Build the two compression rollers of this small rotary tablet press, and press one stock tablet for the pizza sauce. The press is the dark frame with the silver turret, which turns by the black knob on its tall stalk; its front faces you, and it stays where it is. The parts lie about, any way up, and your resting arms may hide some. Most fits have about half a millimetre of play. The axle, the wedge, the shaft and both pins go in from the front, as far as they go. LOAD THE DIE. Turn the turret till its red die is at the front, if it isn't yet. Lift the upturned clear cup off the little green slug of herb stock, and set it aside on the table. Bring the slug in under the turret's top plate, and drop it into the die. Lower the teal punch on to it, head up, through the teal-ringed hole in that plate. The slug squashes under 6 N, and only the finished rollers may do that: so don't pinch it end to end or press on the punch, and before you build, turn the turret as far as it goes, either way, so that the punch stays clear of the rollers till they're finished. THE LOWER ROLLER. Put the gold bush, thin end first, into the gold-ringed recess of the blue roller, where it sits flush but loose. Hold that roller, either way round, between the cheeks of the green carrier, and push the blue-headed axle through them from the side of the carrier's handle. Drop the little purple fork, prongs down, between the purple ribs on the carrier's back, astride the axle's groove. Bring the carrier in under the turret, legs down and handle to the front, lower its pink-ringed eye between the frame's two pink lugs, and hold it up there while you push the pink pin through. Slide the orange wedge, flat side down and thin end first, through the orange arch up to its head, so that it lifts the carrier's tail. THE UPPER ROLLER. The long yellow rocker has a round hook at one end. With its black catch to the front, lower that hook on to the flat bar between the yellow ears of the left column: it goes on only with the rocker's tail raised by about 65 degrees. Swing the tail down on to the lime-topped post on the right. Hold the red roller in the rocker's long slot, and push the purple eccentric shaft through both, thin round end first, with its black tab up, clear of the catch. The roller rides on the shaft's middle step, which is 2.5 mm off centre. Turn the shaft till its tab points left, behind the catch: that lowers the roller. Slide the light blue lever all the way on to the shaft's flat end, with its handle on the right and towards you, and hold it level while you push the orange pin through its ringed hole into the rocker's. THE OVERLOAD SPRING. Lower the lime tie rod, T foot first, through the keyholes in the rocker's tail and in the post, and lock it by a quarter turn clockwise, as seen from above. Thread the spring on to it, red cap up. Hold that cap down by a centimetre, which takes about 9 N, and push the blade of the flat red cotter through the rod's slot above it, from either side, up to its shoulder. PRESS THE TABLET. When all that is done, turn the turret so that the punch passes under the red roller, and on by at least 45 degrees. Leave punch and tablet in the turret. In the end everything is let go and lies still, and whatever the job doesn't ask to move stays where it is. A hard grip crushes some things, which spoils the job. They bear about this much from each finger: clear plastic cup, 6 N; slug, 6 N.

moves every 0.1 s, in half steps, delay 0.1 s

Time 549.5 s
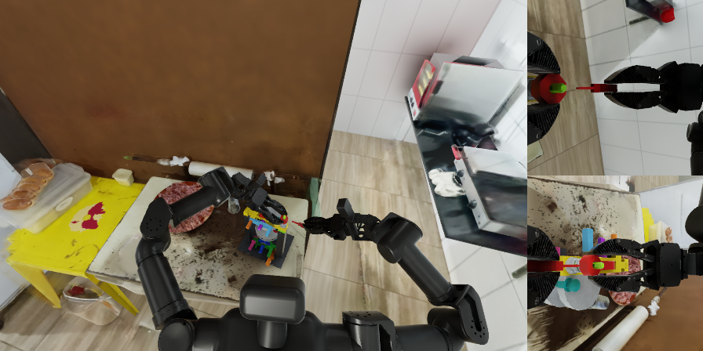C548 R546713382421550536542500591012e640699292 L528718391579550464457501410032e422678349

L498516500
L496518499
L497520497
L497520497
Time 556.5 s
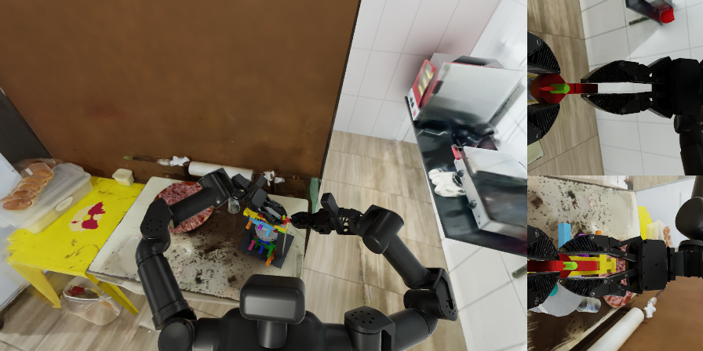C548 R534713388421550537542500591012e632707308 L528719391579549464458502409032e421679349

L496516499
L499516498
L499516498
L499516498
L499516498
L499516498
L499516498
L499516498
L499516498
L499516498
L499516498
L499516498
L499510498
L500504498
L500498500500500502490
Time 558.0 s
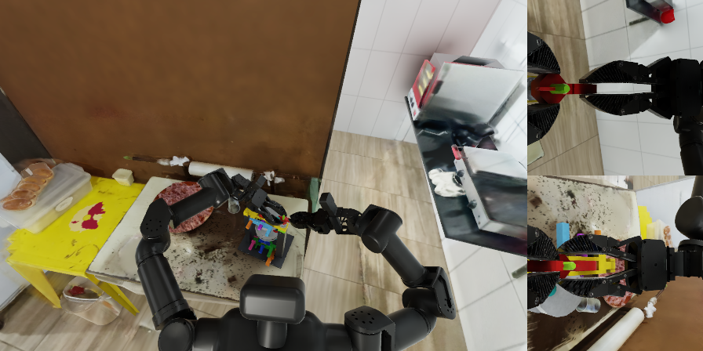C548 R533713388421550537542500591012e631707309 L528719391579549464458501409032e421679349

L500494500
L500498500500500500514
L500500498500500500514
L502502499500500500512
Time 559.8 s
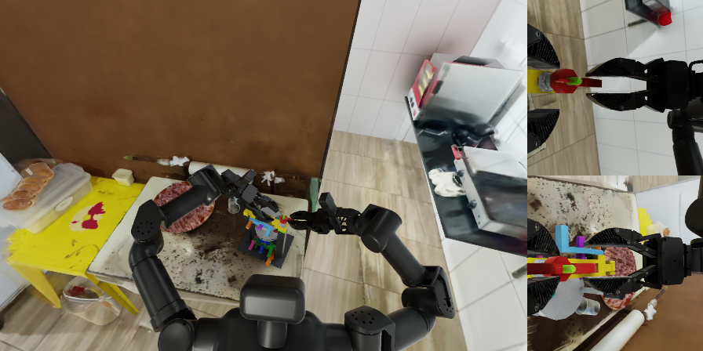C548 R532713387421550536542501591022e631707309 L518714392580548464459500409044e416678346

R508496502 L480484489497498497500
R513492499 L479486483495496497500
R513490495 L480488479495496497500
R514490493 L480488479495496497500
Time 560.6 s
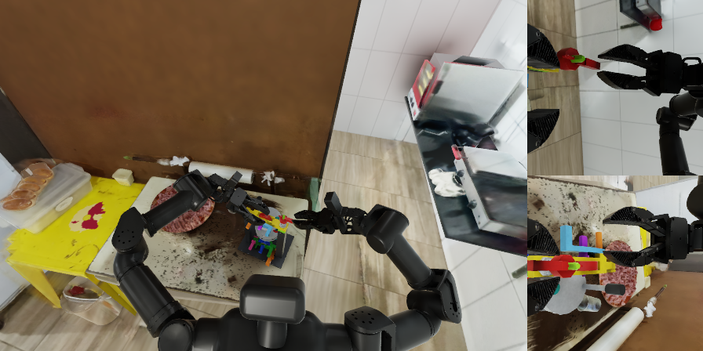C548 R537710386421550536542501591022e633705307 L509710386584541465464495407044e405678338

R501484502500496498520 L482488479497496495500
R501480506499496498515 L480488481497496497500
R501482506499498498505 L480488479495496497500
R498480508500498498500 L480488479495496495500
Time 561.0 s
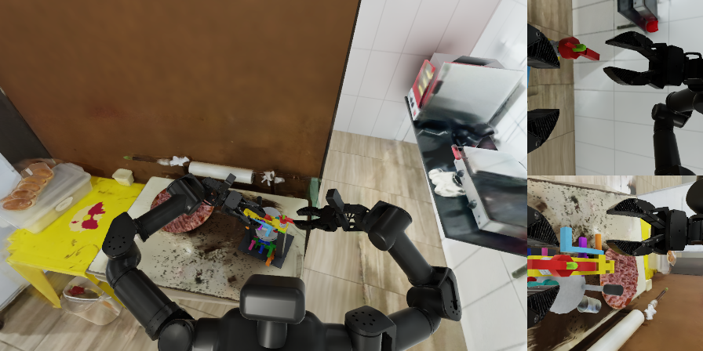C548 R538707386421551534540500592041e633703309 L505708382586538466466493406044e400679334

R499482506500496498500 L480490479495496495500
R499482506 L482490479495496497500
R491486510499496498500 L482490479495496497500
R482490516499494496500 L480488481495498497500
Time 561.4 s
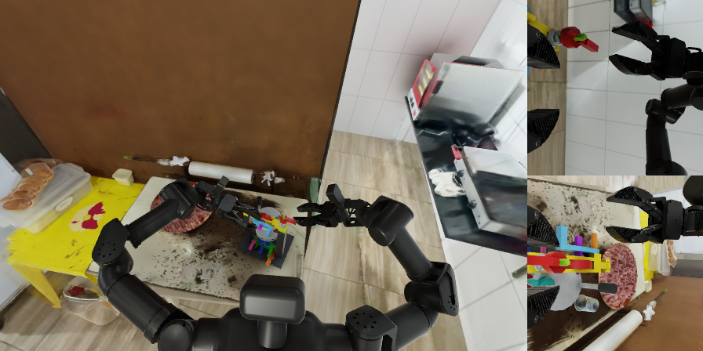C548 R538704388422553533539500592041e631701312 L501706378588534467468490406044e396679329

R475492519499494496500 L480490481495498497500
R475492519499494496500 L482490479495496497500
R477492519497494495500 L480490479495496497500
R478492517497494495500 L480490479495496495500
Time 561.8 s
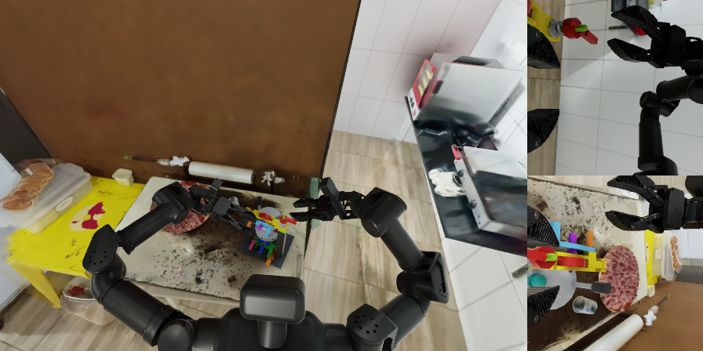C548 R534702392422556529535499594041e627699320 L497705374590530468470487405044e392680324

R478492517499494496500e484474525 L480490481495496495500
R477500519499492496500e487474522 L489494487
R477506519499494496500 L497498495
R477508519499494496500
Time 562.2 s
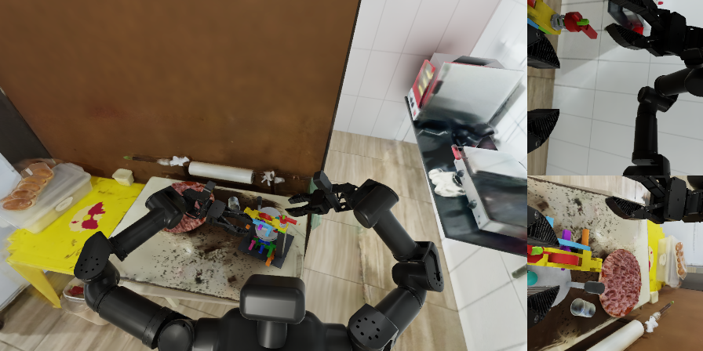C548 R530701396423558525531499595041e623695325 L494703371591527469472485405044e389681319

R476506517499494496500
R477506519499494496500
R475506519499492496500
R477508519499494496500
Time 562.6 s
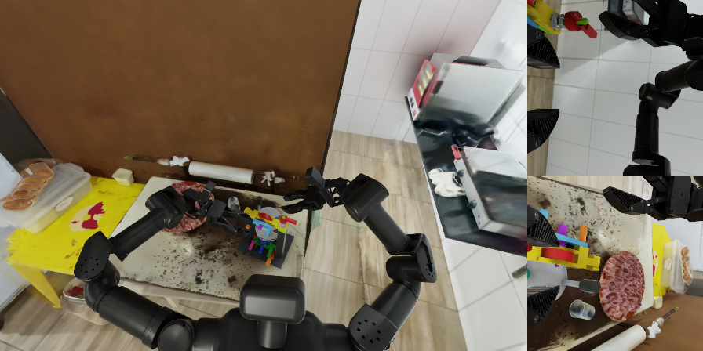C548 R526703400424561522527499596041e619693330 L494703371591527469472485405044e389681319

R483506510
R485506511499496498500
R482508516499494496500
R478512517497494495500
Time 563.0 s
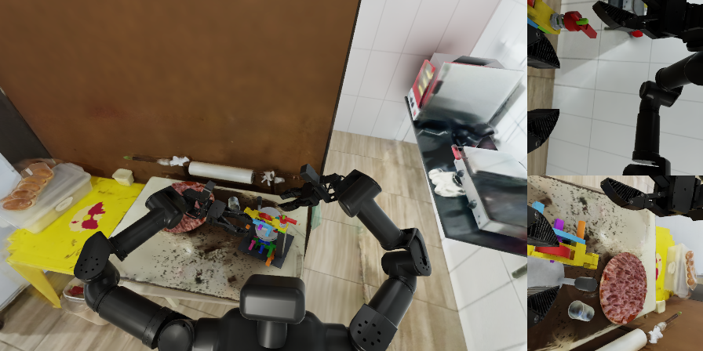C548 R522704403425563519524499597041e616691333 L494703371591527469472485405044e389681319

R476512517497494495500
R477512519499494496500
R478510517499494496500
R480510516499494496500
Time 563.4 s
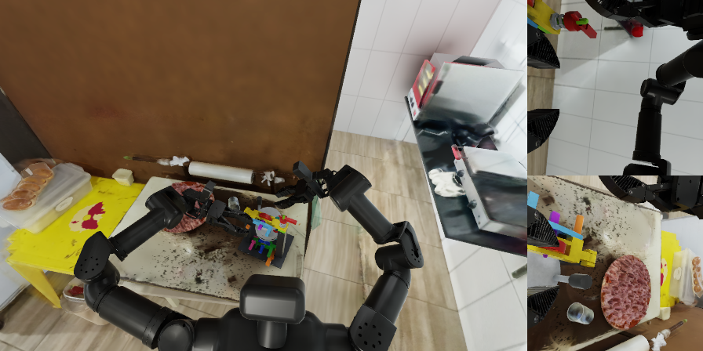C548 R518706406426565515520499598041e611689337 L494703371591527469472485405044e389681319

R485508513
R487508511499498498500
R485508511499496498500
R483506510
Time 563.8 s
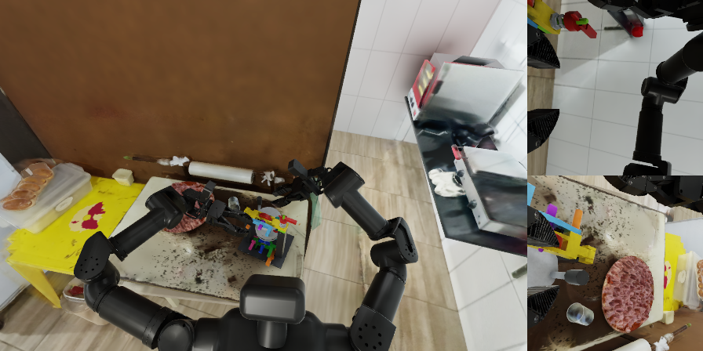C548 R516708409427567513517500599041e607688340 L494703371591527469472485405044e389681319

R488508509499496498500
R488506509
R488506509500498498500
R490506506500498498500
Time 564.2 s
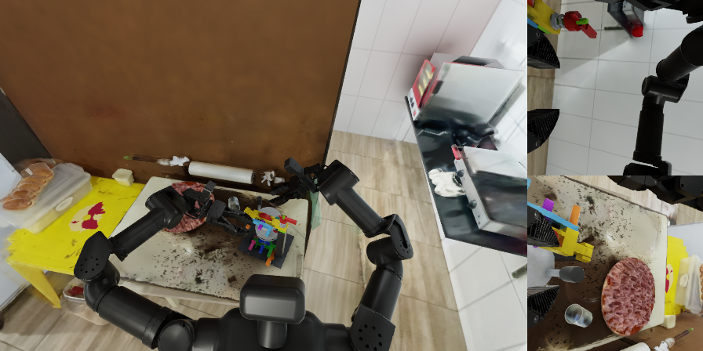C548 R513709411428568511515500599041e604687342 L494703371591527469472485405044e389681319

R490506506499496498500
R490504506
R492504506
R493504504
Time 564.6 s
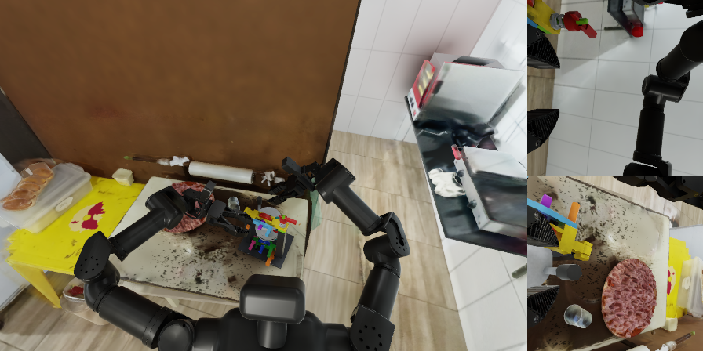C548 R512710413428569510513500599041e602686343 L494703371591527469472485405044e389681319

R493504504500498498500
R493502503
R493502503
R493502503
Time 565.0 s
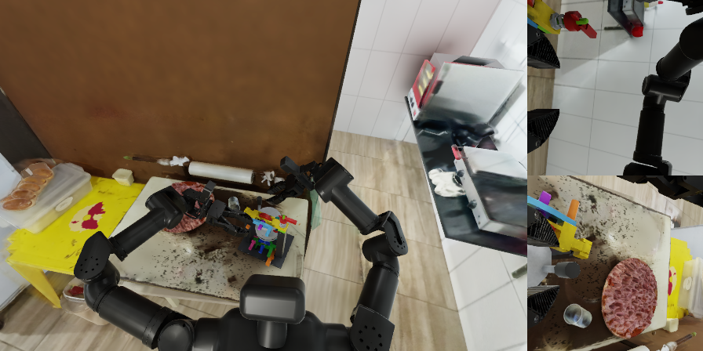C548 R511710414429569509513500599041e601686344 L494703371591527469472485405044e389681319

R493504503500498498500
R495504503
R493502503
R493502503498498500500
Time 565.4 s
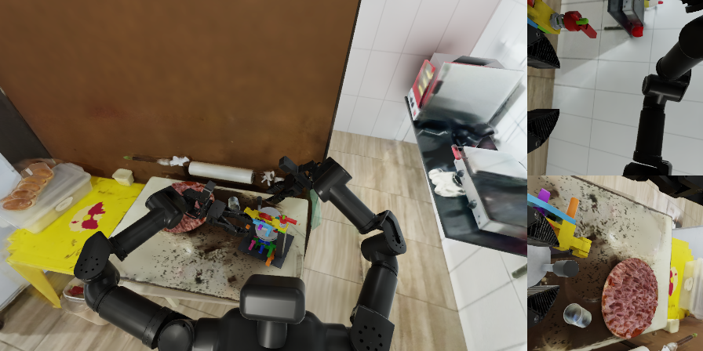C548 R510711414429570509512500599041e600686344 L494703371591527469472485405044e389681319

R493502503
R495504505
R495504505500498498500
R495502503
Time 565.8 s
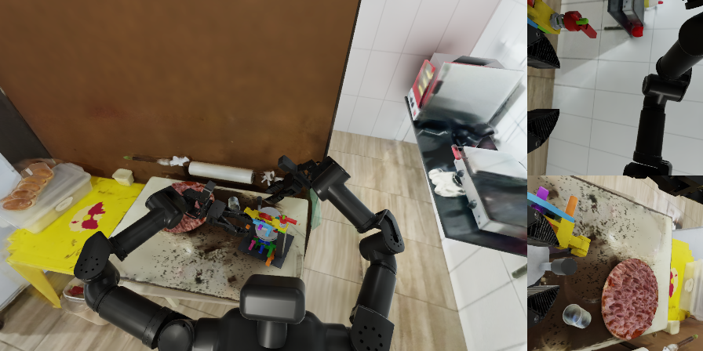C548 R509711415429570508511500599041e598685345 L494703371591527469472485405044e389681319

R496500501
hold
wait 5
R485516501
R475526502
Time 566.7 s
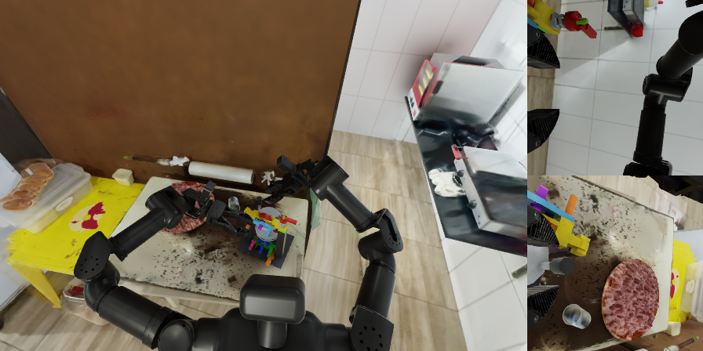C548 R508712416430571508511500599041e597685345 L494703371591527469472485405044e389681319

R479526501
R485520503
R485518503
R484518500
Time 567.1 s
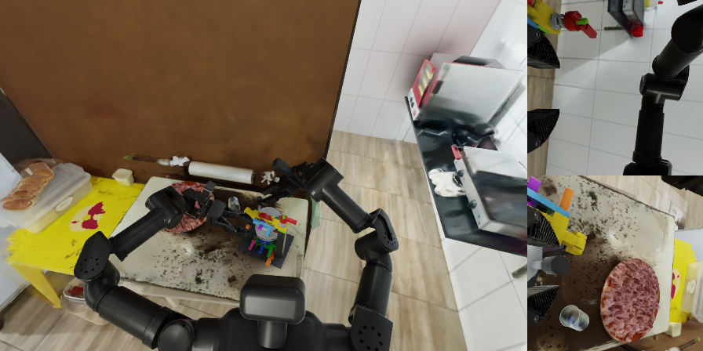C548 R505716416430571508511500599041e595687346 L494703371591527469472485405044e389681319

R489514502
R491512502
R491512502
R490514500
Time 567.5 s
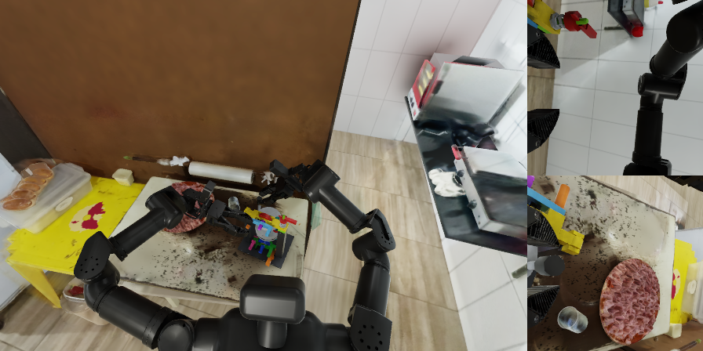C548 R502718416430571508511500599041e593688347 L494703371591527469472485405044e389681319

R490514500
R490512500
R494508501500500500460
R500504502500500500460
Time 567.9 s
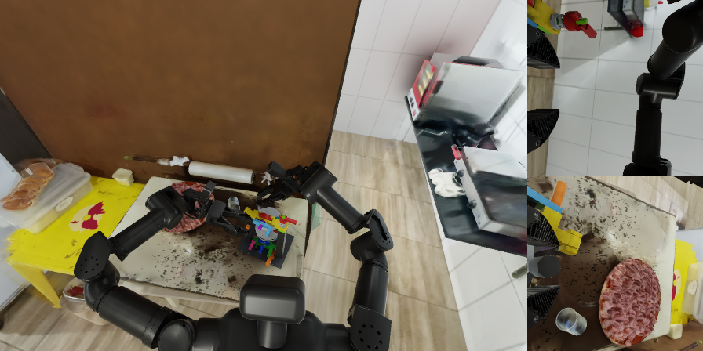C548 R500720416430571507510500599036e592689347 L494703371591527469472485405044e389681319

R501502502500500500469
R500502500500500500479
R500502500500500500479
R500502500500500500479
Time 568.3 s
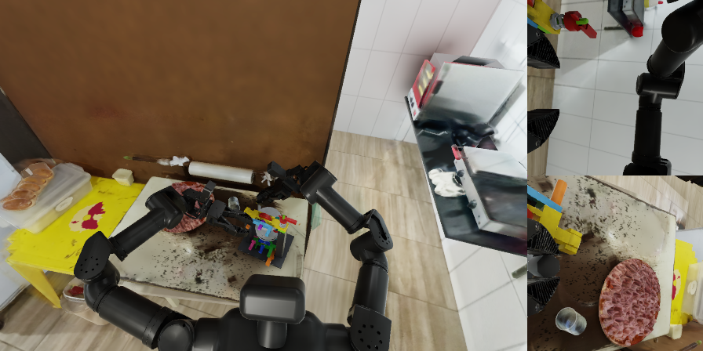C548 R500720416429571507510500599023e592689347 L494703371591527469472485405044e389681319

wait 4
R508502510
R516502520
R525502526
R530502523
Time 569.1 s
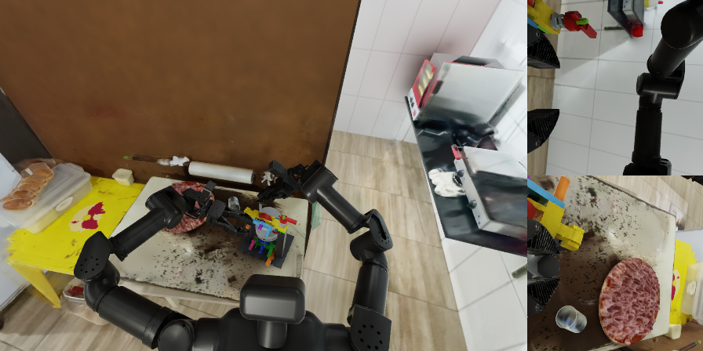C548 R502720418429570507510500600023e592689347 L494703371591527469472485405044e389681319

R532502520
R535502518
R540502513
R539502507
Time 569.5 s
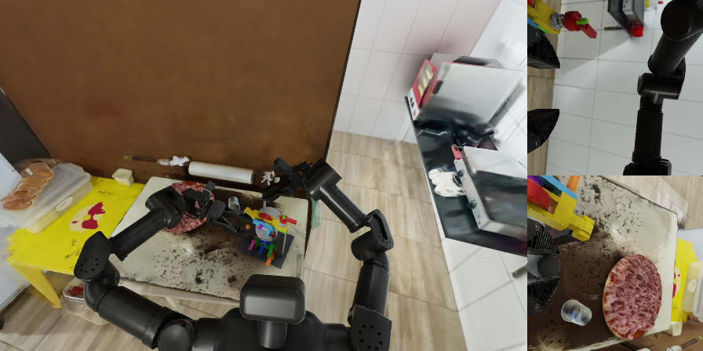C548 R507720422429570507510500600023e593689347 L494703371591527469472485405044e389681319

R539502501
R535502498
R535502492
R536502488
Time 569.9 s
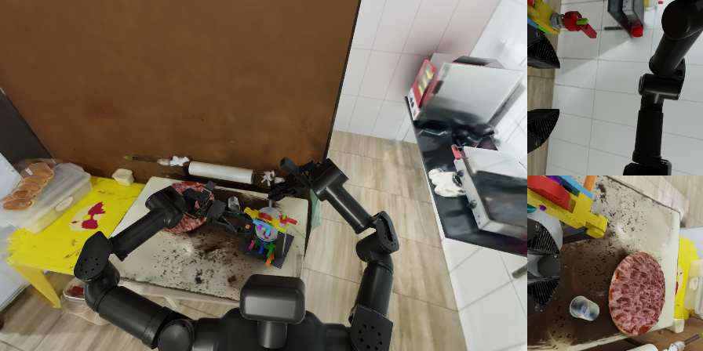C548 R514720422429570508510499599023e597689345 L494703371591527469472485405044e389681319

R535502483
R529502480
R526502475
R522502474
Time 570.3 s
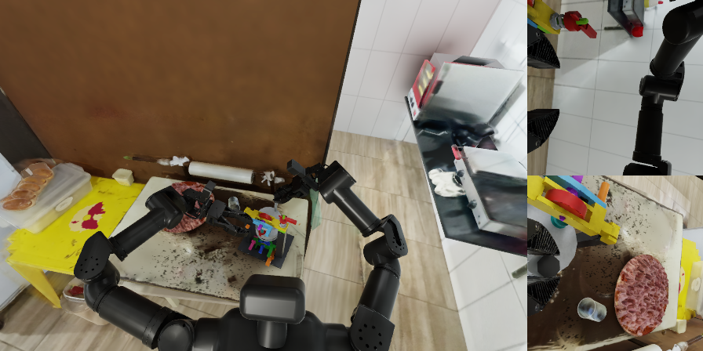C548 R520720419429570508510499599023e603689342 L494703371591527469472485405044e389681319

R516500473
R512500476
R509502479
R505500487
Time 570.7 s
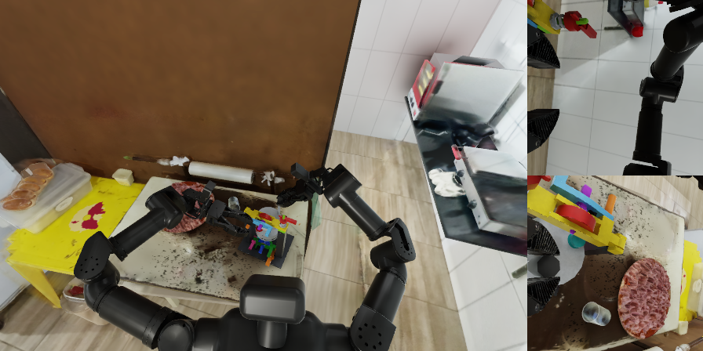C548 R523720414430571508510499599023e608690339 L494703371591527469472485405044e389681319

R503500488
R503500486
R502500482
R502500482
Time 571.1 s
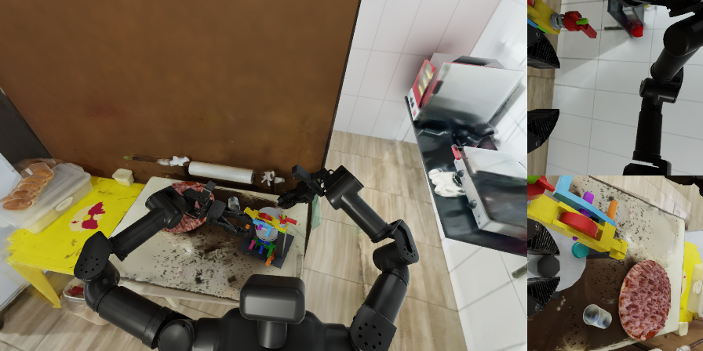C548 R523720412430571508510499599023e610690338 L494703371591527469472485405044e389681319

R501500486
R502500492
hold
hold
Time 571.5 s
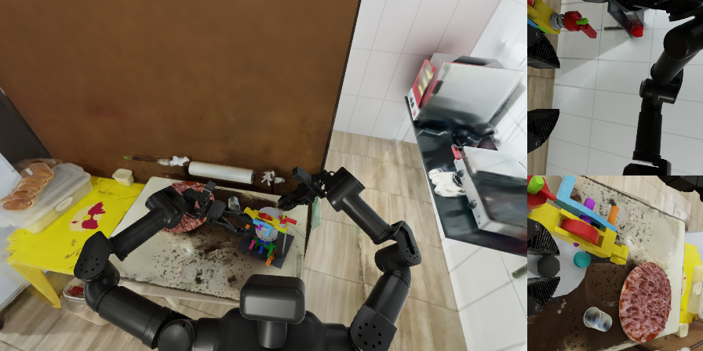C548 R523720410430571508510499599023e611691337 L494703371591527469472485405044e389681319

hold
R500500498498500500518
R500500500498502500518
R500500500500502500516
R498498500500500500507
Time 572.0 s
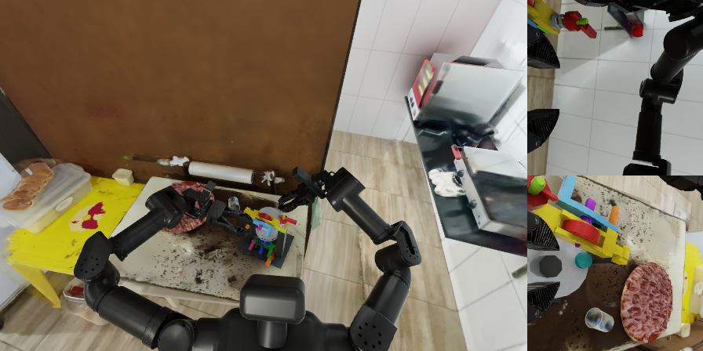C548 R524721410430571508511500599035e611691337 L494703371591527469472485405044e389681319

hold
hold
hold
hold
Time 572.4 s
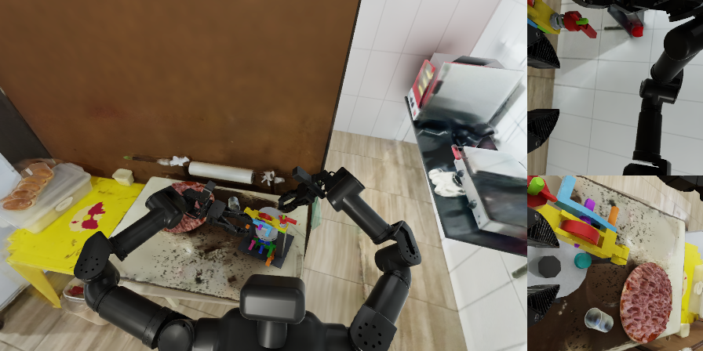C548 R524720410430571507511500599039e611690337 L494703371591527469472485405044e389681319

R513488499
R523476497
R541462499
R548454499
R534468504
